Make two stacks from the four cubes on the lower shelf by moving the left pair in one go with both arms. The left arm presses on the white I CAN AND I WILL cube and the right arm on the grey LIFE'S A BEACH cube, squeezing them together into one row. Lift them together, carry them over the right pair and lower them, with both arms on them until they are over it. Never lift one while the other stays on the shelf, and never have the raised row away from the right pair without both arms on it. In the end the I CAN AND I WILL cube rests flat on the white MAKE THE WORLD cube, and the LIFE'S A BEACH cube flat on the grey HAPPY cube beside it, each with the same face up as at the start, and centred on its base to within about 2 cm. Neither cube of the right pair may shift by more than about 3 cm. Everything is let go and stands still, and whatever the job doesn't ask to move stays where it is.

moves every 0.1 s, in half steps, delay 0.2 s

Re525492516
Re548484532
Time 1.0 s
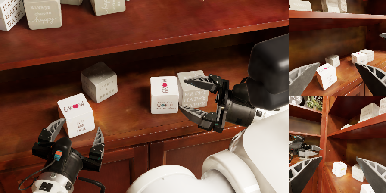C545 R519682428404480518520493598086e626697351 L464689413524505597596512476085e517701313

Re552478539
R497500495e549476543
R497500495e547474544
R499500496e544472548
Re548464555
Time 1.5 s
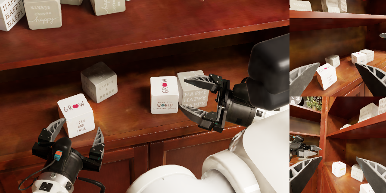C545 R520682429404480519521493598086e636692359 L464689413524505597596512476085e517701313

Re551458562
Re550452567
R501504502e547448571
R503504503e544444572
R505506503e540440573
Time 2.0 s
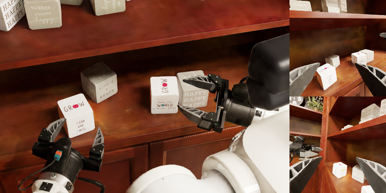C545 R519681428404479517519493598086e645685371 L464689413524505597596512476085e517701313

R507506504e534436574
R507506506e530434573
R508508508
R510508509
R510506509
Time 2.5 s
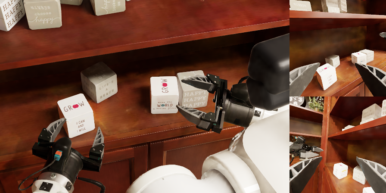C545 R518681427404479517519493598086e650676382 L464689413524505597596512476085e517701313

R507504506
R503502503
R501500502
hold
hold
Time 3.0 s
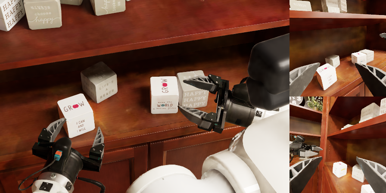C545 R519682428404479518520493598086e651674385 L464689413524505597596512476085e516701313

R481512518494510490500 L486512507498500500460
R461524536486520482500 L472524514497500497460
R450520537486520482500 L463530516495500497460e451502490
R448522537486520480500 L461532515494500499460e446500485
R447522539486520480500 L466536514494502499460
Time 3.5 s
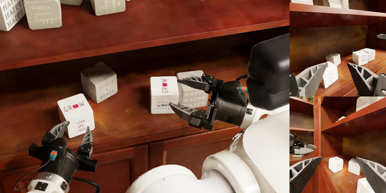C545 R514686434405490529529498596086e648676386 L461692415524507597596510476046e513701314

R446520536486520480500 L463534518497500497477
R466510523492512490500 L475518510
R466510523492512490500 L475518510497500497500e465496492
R458528537488520481500 L466526514e452494493
R466510523492512490500 L477522509
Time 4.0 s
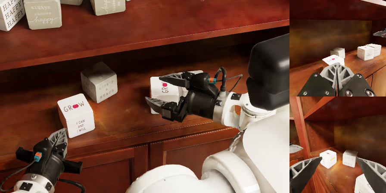C545 R503692443411510544545502589086e635686389 L452700419524510597597507476000e503701314

R465514525490512489500 L479520511497500497500
R456528537486518482500 L471526518495500497500
R466512523492512490500 L478518513
R469516527493512488500 L480516514498500500500
R458530537486518480500 L473524518496500499500e463492508
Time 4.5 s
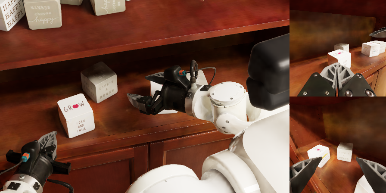C545 R493697450421526555558504582086e618692392 L445706422524513596597504475000e495700315

R465514525490512489500 L480518514e469492501
R472514522492512490500 L487514513496502499500
R472524530491514486500 L486516517
R469514527493512488500 L486514517498500500500
R485512519496508493500 L493508511
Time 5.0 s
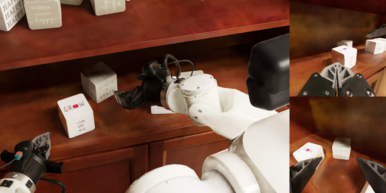C545 R485703457432541561568503573086e601694393 L440711425524515596597502475000e489699317

R487508513495506495500 L496504509
R488512516494508492500 L495506511498500500500
R486508515496508493500 L495506511
R491510512497506495500e478488515 L496504509
R491506510497504495500e486488517 L496504507
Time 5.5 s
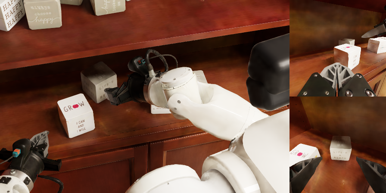C545 R480706462441550564574501567086e589693395 L438713428524516596597501475000e487698320

R494506509497504495500 L497504505498500500500
R492506506497504495500 L497502505
R494506509497504495500 L497502505
R494504509 L497504505
R497504505e497490514 L499502504
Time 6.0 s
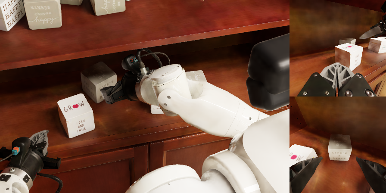C545 R478708464445553564576500564086e585691396 L438714429525517595597500475000e486698321

Re499492512
hold
hold
hold
R490512516500502498500
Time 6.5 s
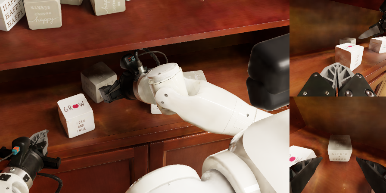C545 R477708465446554564577501564086e584689398 L438714430525517595597500475000e485697321

R480522532
R476526533
R477528534
R476524531
R476520529
R475512527
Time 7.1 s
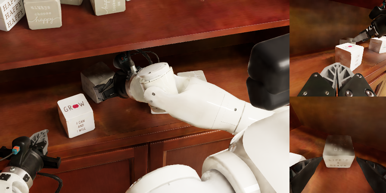C545 R472714473447554565577500563086e579686401 L438714430525517595597500475000e485697321

R477506527
R488500516500502500480
R497500503500502500480
R498500500500500500490
R498500500500500500492
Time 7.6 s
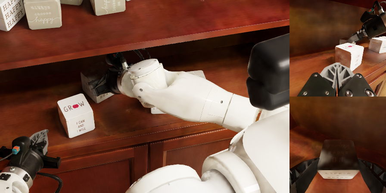C545 R468716478447554565578500563076e573681403 L438714430525517595597501475000e485697321

R499502498500500500492
R499502498500500500492
R511502478500504500490
R523504456500506500490
R527504441498508500490
R531504438498510500490
R529504433498508501490
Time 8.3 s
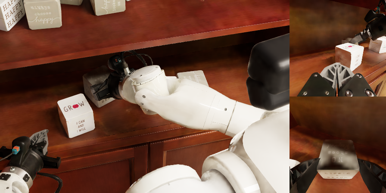C545 R471716473450554568580499560075e575685400 L438714430525517595597501475000e485697321

R529504433500508500490
R525504438500508500490
R521504439498506500490
R511502462498502500514
R502504484500500500511
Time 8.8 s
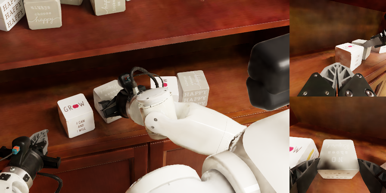C545 R478716457456554572585500552075e580693389 L438714430525517595597501475000e485697321

R500502498500500500508
hold
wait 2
R514500477
R527500455
R531500458509496506460
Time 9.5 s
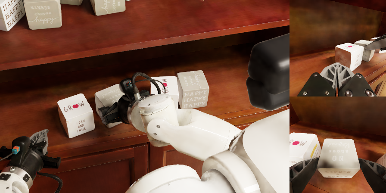C545 R480716453457554572586500551084e583695386 L438714430525517595597501475000e485697321

R531498473520494513460
R542500488523494514460
R543500494521494513460
R529500499513498507462
R522500503511498507478
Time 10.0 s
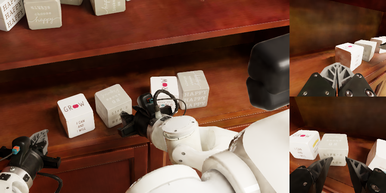C545 R490716447449538577584501555022e598698383 L438714430525517595597501475000e485697321

R523496508514496510500
R525504508511496505500
R514500503507498504500
R511498505507498504500
R509502504507498506500
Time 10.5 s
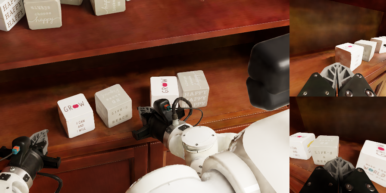C545 R495716449446528579583500556000e608698384 L438714430525517595597501475000e485697321

R513502507507498506500
R511504507507498504500
R512502509509498504500
R511502507507498504500
R507504504
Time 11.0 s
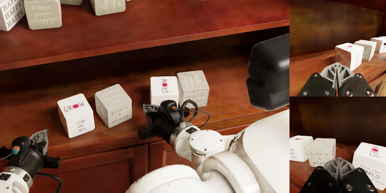C545 R498715451443519580581501558000e612697384 L438714430525517595597501475000e485697321

hold
hold
hold
R488506518 L505506524
R475510535 L512512546
R473506543 L518512552
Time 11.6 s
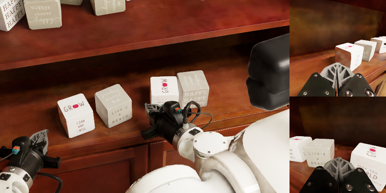C545 R498716452442518580581500559000e612697385 L437715432524518595597501475000e485697323

R476506541 L515510547
R479506534 L513508540500502498500
R482502531 L512508536
R475500517500498500500 L507506520
R468496503500496500500 L506502508500502500500
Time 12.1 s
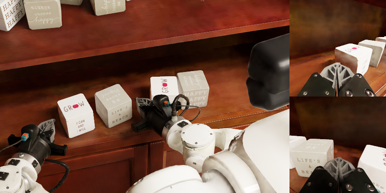C545 R492719460442518580581500558000e605696388 L440717442525517595597501475000e484696329

R465498494500492500500 L503502503500504500500
R465500492500490500500
R467498490500488500500 L502500500500504500500
R470496489500486502500 L504500501
R481496491500492500500
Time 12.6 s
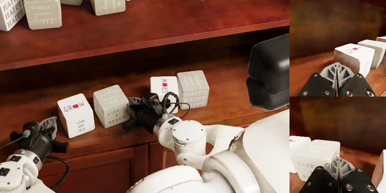C545 R484719460438518576577500563000e600696390 L441718444527517595596501473000e483696331

R488498491500492500500 L502500500500504498500
R484498488500490500500 L504500501
R488498491500492500500
R490498491500492500500 L503500503500504500500
R489498493 L507500504
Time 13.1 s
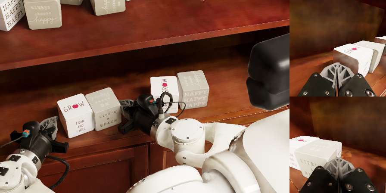C545 R480718458431518570571500570000e600695392 L442718444529517594596500471000e482695332

R489498495 L509500504
R487498495 L512500503
R487496493 L516502502
R487496493 L516504502
R488496491 L514504501
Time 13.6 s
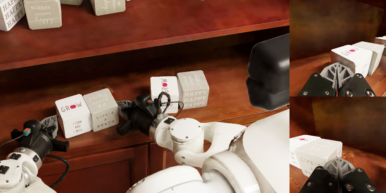C545 R478719457430518569570500571000e599695392 L442717445529517594596501471000e482695332

R488494489 L514504501
R488494489 L514504501
R488494489 L514504501
R488494489 L514504501
R488494489 L514504501
R490494489 L514504501
R488494489 L514504501
R488494489 L514504501
R490494489 L514504501
R490494489 L514504501
R488494489 L514504501
R486494488 L518504502
R482494488 L519504505
R485476486 L522484503
R487456485 L524466504
R497430489501494506500 L533444508
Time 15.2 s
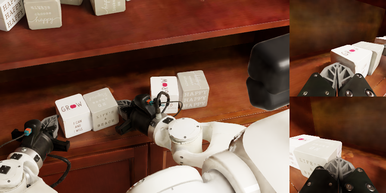C545 R478719458431519570571498571000e600694393 L442716445528518594596500472000e484696331

R506414493501494506500 L543436510
R527414500501494504500 L564436517500506500500
R544418504501494506500 L581442522500508500500
R552438506501494506500 L589458523500510498500
R550454504501494504500 L585470523500510498500
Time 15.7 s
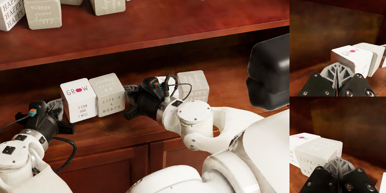C545 R485705460430519569570498571000e606693395 L449702447528518594596501472000e487697331

R537468499500494502500 L573482520500510498500
R539474499499494504500 L575484520502512499500
R549476502499492504500 L585486523500512498500
R543478502499494504500 L580488519500512498500
R541478502501494504500 L578488519500512498500
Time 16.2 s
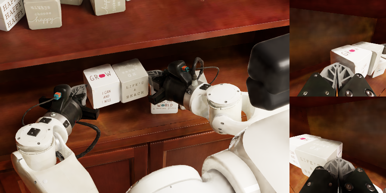C545 R500697464429519568569498572000e621688397 L464695452531518593595501468000e493698332

R549480502501492504500 L586492521500514498500
R543482502499494504500 L580492519500514498500
R541484502499494504500 L578494519500514498500
R549482503501494504500 L586494521500514500500
R542484504501494504500 L580494519500514498500
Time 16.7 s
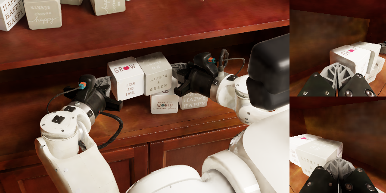C545 R515696469428519567568499573000e635682396 L479693457537518591593500462000e498699334

R537486501499494504500 L574494518502514499500
R535488498499494504500 L572496517502514499500
R531488499501494504500 L568496516500514498500
R518488494501494502500 L555496511500512498500
R512492493500494502500 L549498510500510498500
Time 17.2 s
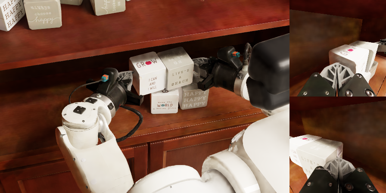C545 R529695473428519566567499574000e646674394 L493693461543518588590501456000e501699336

R508492492499494504500 L545498509500510498500
R506490493501494504500 L544498506500510498500
R502490492501494504500 L540498505502508499500
R498492491499496504500 L538498505502508499500
R498492489 L536500503500508498500
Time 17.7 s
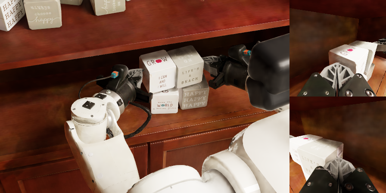C545 R536695474427518566567499575000e650669393 L499693464546518587588501453000e503699338

R498492489500494502500 L536500503500508498500
R497490489501494502500 L534498502500508498500
R494490490501494504500 L533498502500508498500
R492488490501494504500 L531498501500508498500
R488488489 L527496500500508498500
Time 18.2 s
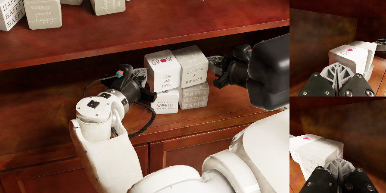C545 R538696475427519565567499575000e652667392 L502694464547518586588501452000e503699338

R487488487 L525496500500508498500
R487488487 L525496500500506498500
R485488486 L523496499500506498500
R485488486 L523496499500506498500
R485488486 L523498497500506498500
R485488486 L523498497500506498500
R485488486 L523498499500506498500
R485488486 L523498499500506498500
R485488486 L523498499500506498500
R485488486 L523498499500506498500
R485488486 L523498499500506498500
R487500487 L525510498500506498500
R489514487 L530524497500506498500
R489520487 L528530494500506498500
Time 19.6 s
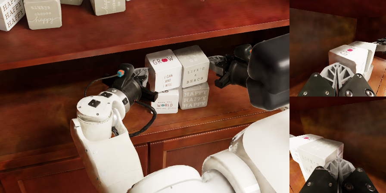C545 R539696475427518565566498575000e652667392 L502694465548518586587501451000e504699338

R489514487 L528524496500508498500
R499502494 L509512496499506498500
R508500502 L493506496499506498500
R521498497 L485502484
R534494494 L477500474
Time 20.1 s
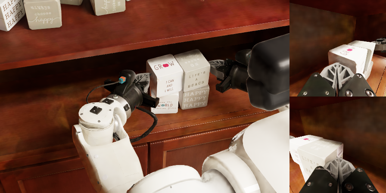C545 R540700475425517564564500576000e653666391 L504698464550517585586500449000e504699336

R540492472 L487498452
R538492452 L501498435
R532494442498500500540 L512500433498500500540
R525494448498500500540 L514500442498500500540
R517494457500500498540 L511500453500498502540
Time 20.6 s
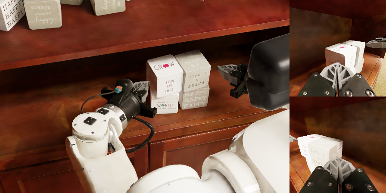C545 R548698468425517563564500577006e659657389 L503697453551517584586500448006e505700330

R514496466500502498540 L509500463500498502540
R509496481500500500540 L503504480498500500540
R506498485500500500525 L500504484498500500525
R508498483500500500509 L501502480498498500509
R509500481 L503504480
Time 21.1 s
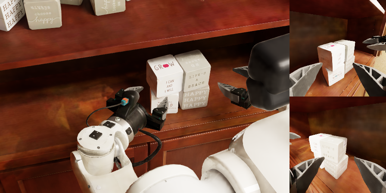C545 R552697459425517564565500576080e663646389 L506696444551517584586501448079e508701320

R507500487 L502504484
R507500489 L501502488
R506498491 L500502490
R506498491 L500502490
R504498491 L499502487
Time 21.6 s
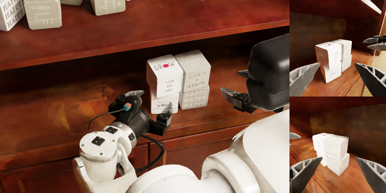C545 R553697455424517563564501577084e664641390 L508696440551517584586500449084e510701316

R504500493 L498502489
R503500497 L499504494
L499504498
hold
hold
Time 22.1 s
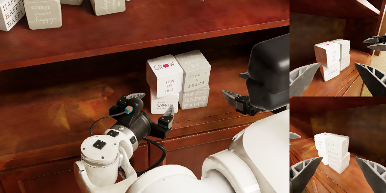C545 R554697453424518563564501577084e664639391 L508696438550517585586500449084e511701314

hold
hold
hold
hold
hold
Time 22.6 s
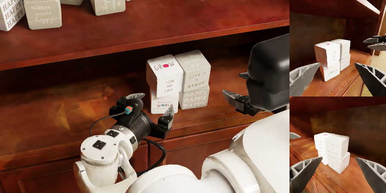C545 R554697453425518563564500577084e664639391 L508696438550517585586500449084e511701314

hold
hold
hold
hold
hold
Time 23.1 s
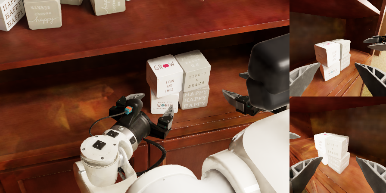C545 R554697453425518563564500577084e664639391 L508696438550518585586500449084e511701314

hold
hold
hold
hold
hold
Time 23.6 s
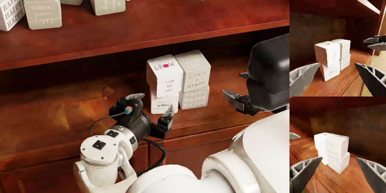C545 R554697453425518563564500577084e664639391 L508696438550518585586500449084e511701314

done
